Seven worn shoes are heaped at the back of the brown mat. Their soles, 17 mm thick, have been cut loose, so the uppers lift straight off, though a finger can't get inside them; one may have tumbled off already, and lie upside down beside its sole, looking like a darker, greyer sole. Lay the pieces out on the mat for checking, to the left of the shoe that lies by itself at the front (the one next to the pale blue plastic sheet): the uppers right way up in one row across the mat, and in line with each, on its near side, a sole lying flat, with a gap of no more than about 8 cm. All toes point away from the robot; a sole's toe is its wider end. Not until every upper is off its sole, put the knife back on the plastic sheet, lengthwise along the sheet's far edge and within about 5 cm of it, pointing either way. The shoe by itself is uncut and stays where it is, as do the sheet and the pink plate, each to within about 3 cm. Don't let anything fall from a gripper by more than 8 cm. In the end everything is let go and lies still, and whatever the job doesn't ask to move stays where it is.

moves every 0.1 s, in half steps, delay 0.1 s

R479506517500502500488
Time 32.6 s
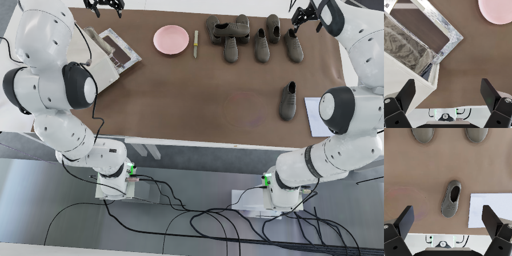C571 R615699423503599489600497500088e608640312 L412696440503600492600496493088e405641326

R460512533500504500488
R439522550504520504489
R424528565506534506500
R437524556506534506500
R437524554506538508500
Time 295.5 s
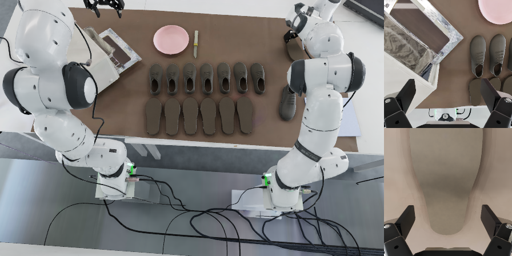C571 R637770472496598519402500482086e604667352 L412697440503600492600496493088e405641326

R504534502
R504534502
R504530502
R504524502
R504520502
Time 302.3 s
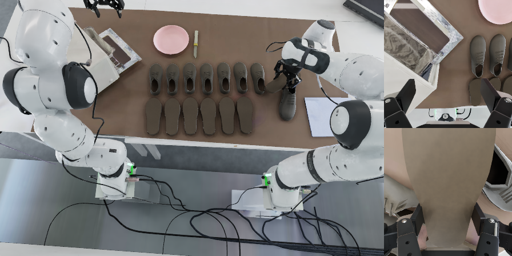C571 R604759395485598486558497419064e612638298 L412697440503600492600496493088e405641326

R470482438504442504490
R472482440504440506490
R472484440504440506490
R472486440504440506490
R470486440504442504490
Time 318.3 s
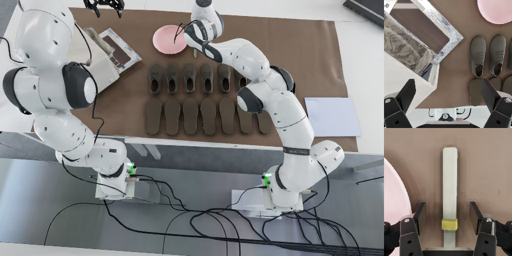C571 R502775477491597522599510495059e567702357 L412697440503600492600496493088e405641326

R502500496
R502500496
hold
hold
R500498498498500502460
R500498498498500502460
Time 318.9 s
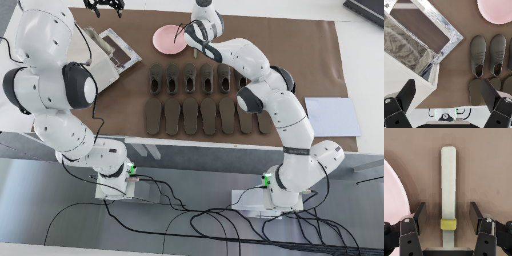C571 R503775476492597522599510495058e567702357 L412697440503600492600496493088e405641326

R500498498498500502460
R498496498498500502460
R496496496498500502473
R496496496498500502481
R496496498500500502482
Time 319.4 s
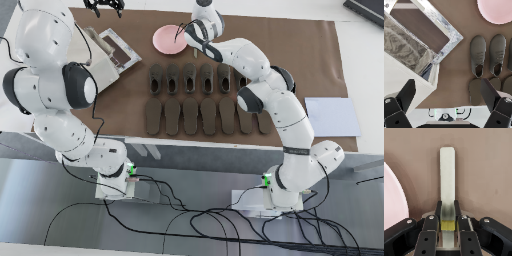C571 R503775476492597521599510495018e567702358 L412697440503600492600496493088e405641326

R498496498500500502482
R498448500
R500402500
R500408498
R500436498
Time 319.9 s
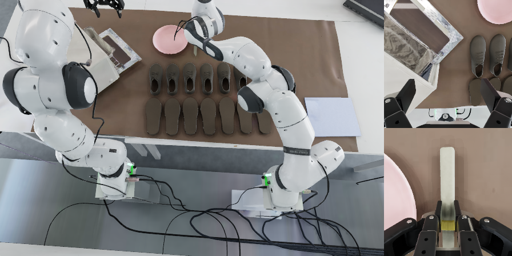C571 R503765476491597521599510495018e567700357 L412697440503600492600496493088e405641326

R500476498
R498504500
R498514500
R498512500
R498510502
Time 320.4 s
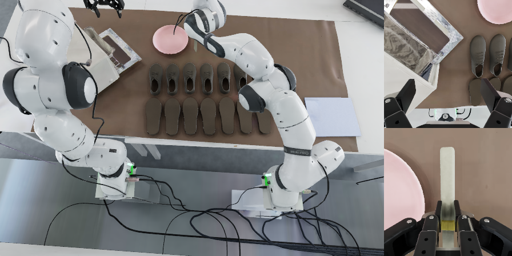C571 R503762476491597521599510495018e568698357 L412697440503600492600496493088e405641326

R498506502
R498500502
R496498504
R496496504e498506502
R496498504
hold
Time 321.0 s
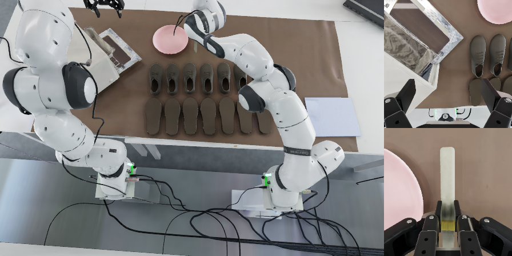C571 R503762476491597521599510495018e568699357 L412697440503600492600496493088e405641326

hold
hold
hold
hold
hold
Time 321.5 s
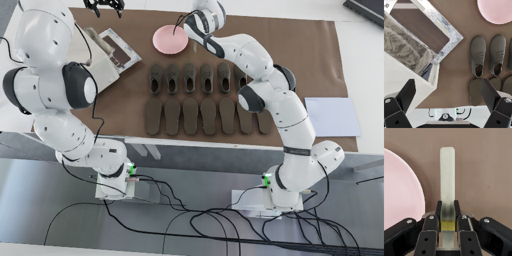C571 R503762476490597521599511495018e568699357 L412697440503600492600496493088e405641326

hold
hold
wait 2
R515494489
R533488480
R560486462498502498490
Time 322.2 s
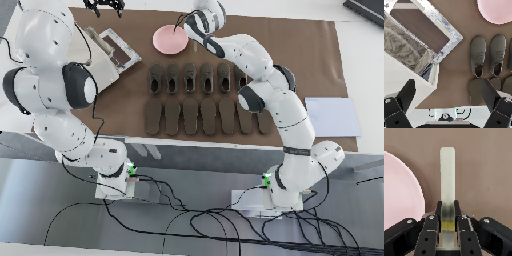C571 R503762478490597523599512494018e568696356 L412697440503600492600496493088e405641326

R582484439494504496490
R599480421492506497490
R585482418492504497490
R586486410492508499490
R588494408494512498490
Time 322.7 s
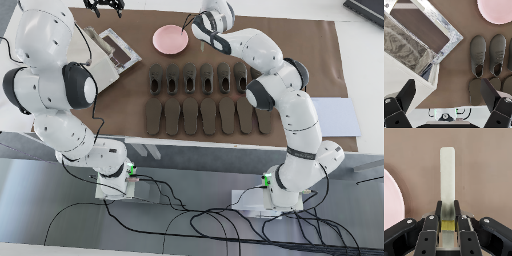C571 R516759474492597524599511489018e572680351 L412697440503600492600496493088e405641326

R594498406494518498490
R579500413494518500490
R578498411494520500490
R578496411496522500490
R584496408496524500490
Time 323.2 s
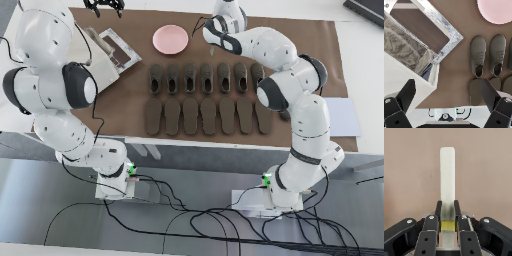C571 R530759467495597524597511478018e577667344 L412697440503600492600496493088e405641326

R571496415496520500490
R573494413496520500490
R577494413498520498490
R584496410498522498490
R571496417498518498490
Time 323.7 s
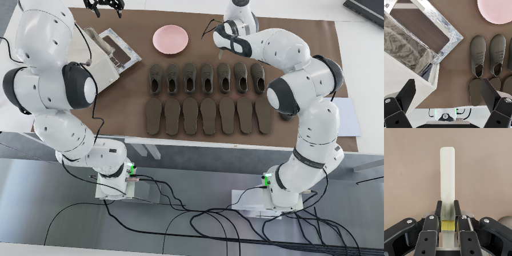C571 R544758459497597524593512464018e582658337 L412697440503600492600496493088e405641326

R575496415498518496490
R577494415500518496490
R587494412500520496490
R571496419500516496490
R573494415500516496490
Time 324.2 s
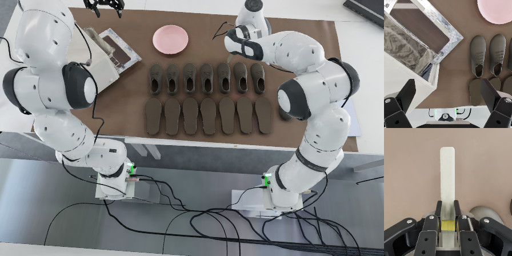C571 R558757452500597523587512452018e588651330 L412697440503600492600496493088e405641326

R575494413500518496490
R580494411500520496490
R567496418500516496490
R567496418500516496490
R569496415500518496490
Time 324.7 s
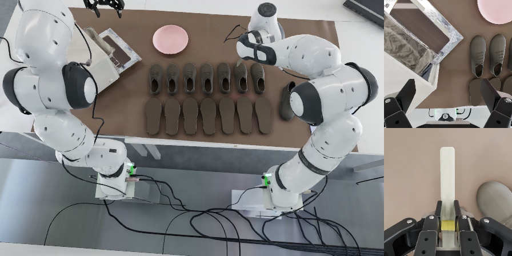C571 R572756444503597523580511441017e594646323 L412697440503600492600496493088e405641326

R577496413500520496490
R563496420500514498490
R565498420500514498490
R569498417500516498490
R577500415502518498490
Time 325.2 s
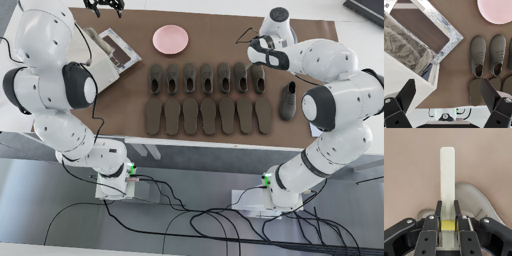C571 R585756436507597522571510431017e600642317 L412697440503600492600496493088e405641326

R563500424502514498490
R565500422502514498490
R567498420500516498490
R575500417502520498490
R561498424502514498490
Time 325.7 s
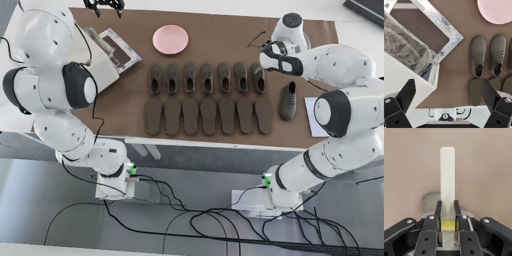C571 R600756429510597520561510421017e606640310 L412697440503600492600496493088e405641326

R561498422502514498490
R563498420502516500490
R571500417502518498490
R557500424500514498490
R557500424500514498490
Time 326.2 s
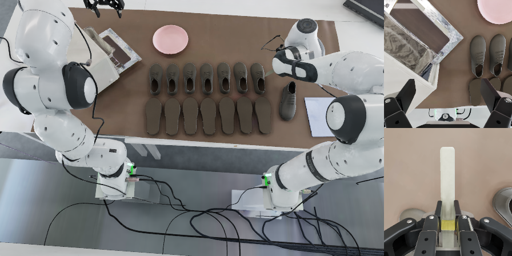C571 R614756421513597519550510414017e612639304 L412697440503600492600496493088e405641326

R559500422500516498490
R569500417500518498490
R555500424500514498490
R557498420500514498490
R559498420500516496490
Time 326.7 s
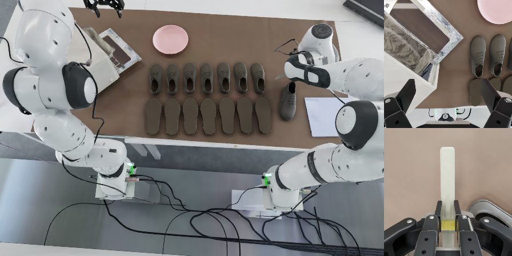C571 R628756414514597518539511408017e616638298 L412697440503600492600496493088e405641326

R567498416500518496490
R551500425500514496490
R551496423500514498490
R553492422500516498490
R563490418500518498490
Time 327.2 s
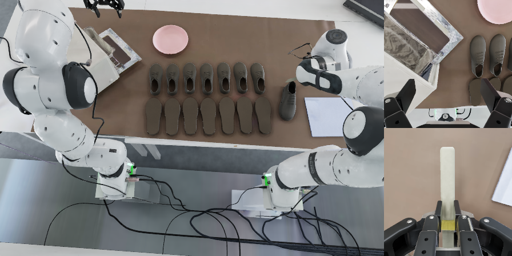C571 R641755406517597516526511404017e618638292 L412697440503600492600496493088e405641326

R549492427500514496490
R549496427500514496490e504502436
R549502425500516496490
R559506422498518496490
R544504431498514496490
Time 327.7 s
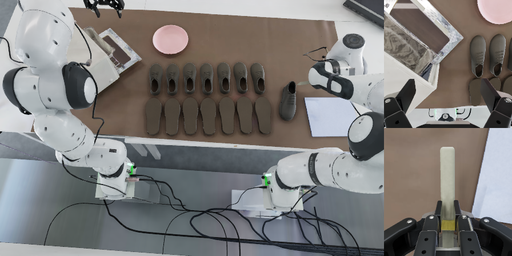C571 R656755398518597513513511401017e620638287 L412697440503600492600496493088e405641326

R544504431498514496490
R548504429500514496490
R557506424500516496490
R544504431500512496490
R542514433500506496490
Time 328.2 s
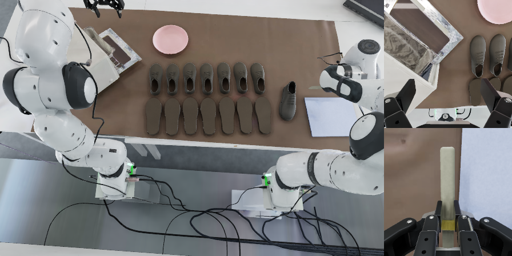C571 R670755389520597510500510401017e620638285 L412697440503600492600496493088e405641326

R540522437
R544530437
R531528448500492498490
R510542461500490498490
R492552474498490496490
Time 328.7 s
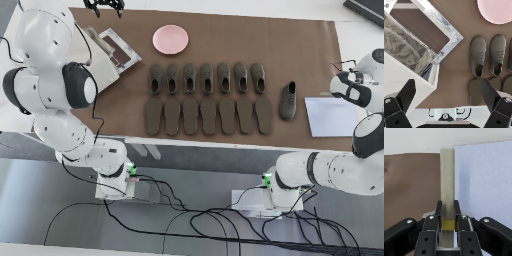C571 R681758382520597510495511401017e621638284 L412697440503600492600496493088e405641326

R483558483498490496490
R481560485496488496490
R483554485496490496490
R483546485496490496490
R481538487498490498490
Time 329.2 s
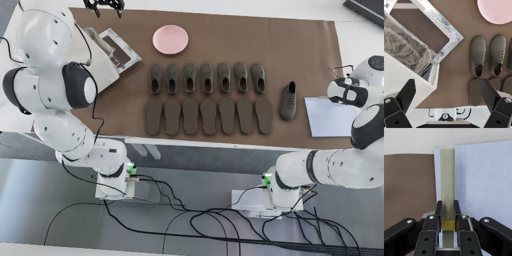C571 R681766381521597510496511401017e621638289 L412697440503600492600496493088e405641326

R477534487498490498490
R475532488498490498490
R473532486498490500490
R473530486498490500490
R473524488498490500490
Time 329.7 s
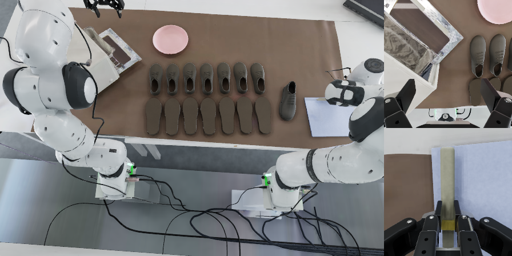C571 R682769381522597510496511401017e621638293 L412697440503600492600496493088e405641326

R471520488498490500490
R471516490498490500490
R471514490500490502490
R471512490500490502490
R471514488498490502490
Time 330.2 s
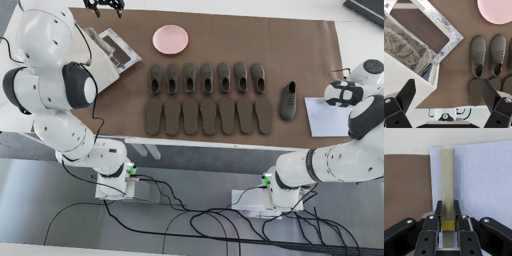C571 R682770381522597510497511401017e621638294 L412697440503600492600496493088e405641326

R473512490498492500490
R479504491
R490498495
R494494498
R496490500
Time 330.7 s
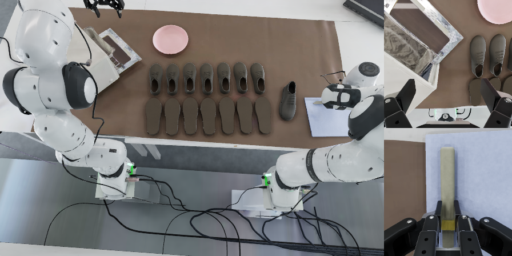C571 R679773379522597509501509400017e621638294 L412697440503600492600496493088e405641326

R498492500
R498494498
R498498496
R500500496
R502500496
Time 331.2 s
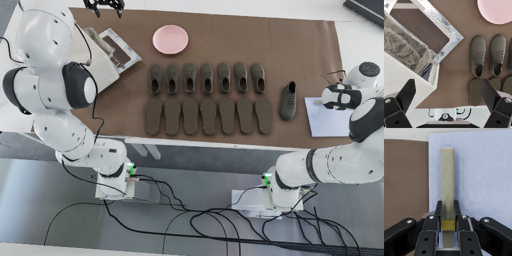C571 R678772380522597511501511401017e621638292 L412697440503600492600496493088e405641326

R504500496
R504500498
hold
hold
hold
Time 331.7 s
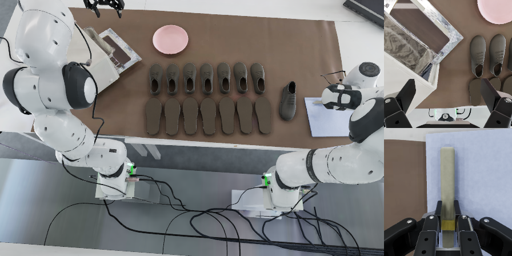C571 R678772379522597510500510401017e621638292 L412697440503600492600496493088e405641326

hold
R502500502500500500530
R502498502500500500530
R502498502500500500530
R502498502500500500520
R502450502500500500507
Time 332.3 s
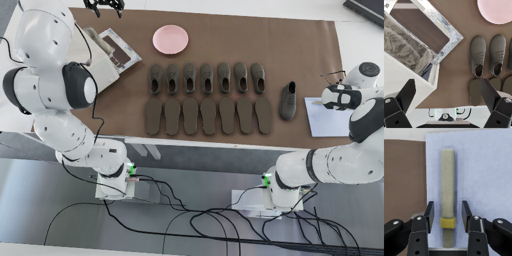C571 R678772379522597510500510401047e621638290 L412697440503600492600496493088e405641326

R502402502
R502358502
R500332500
R496326496
R494332496
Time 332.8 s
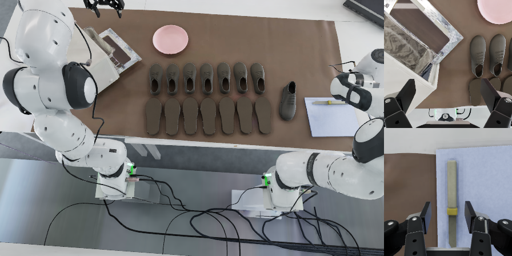C571 R679749380523597508498509400047e621639277 L412697440503600492600496493088e405641326

R494388498
R492444503502494502500
R492492505500494504500
R492516506496494504500
R492518506496494504500
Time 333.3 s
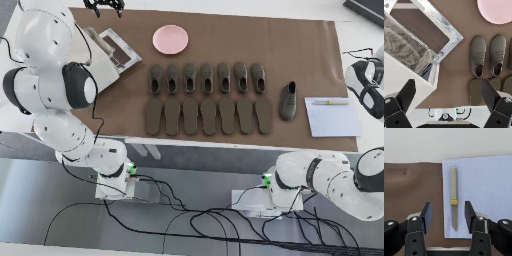C571 R680733379523597511497512401047e620642264 L412697440503600492600496493088e405641326

R492518506496494504500
R493518508496494504500
R493514508498496504500
R493510508
R497504510
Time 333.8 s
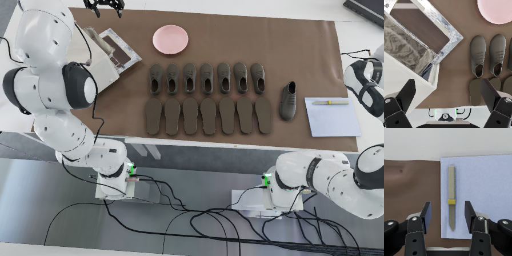C571 R679735379522597509500509400047e620641266 L412697440503600492600496493088e405641326

R499498508
R498496506
R500496504
R500496502
R500496500
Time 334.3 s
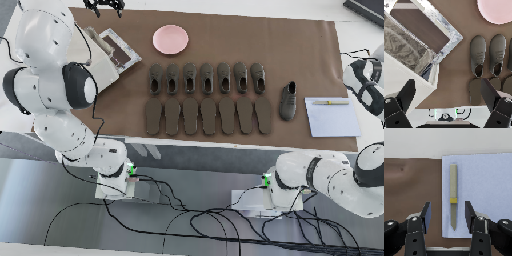C571 R679735380522597510500510401047e620641267 L412697440503600492600496493088e405641326

hold
hold
hold
hold
hold
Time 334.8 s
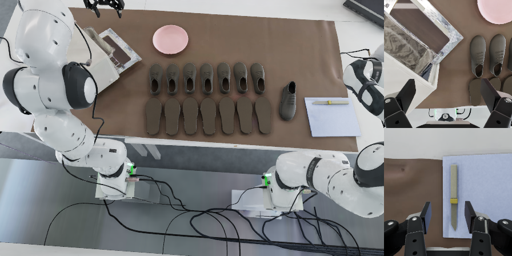C571 R679735380522597510500510401047e620641267 L412697440503600492600496493088e405641326

hold
hold
hold
hold
hold
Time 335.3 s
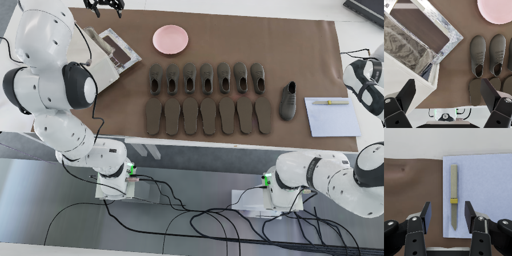C571 R679735380522597510500510401047e620641267 L412697440503600492600496493088e405641326

done
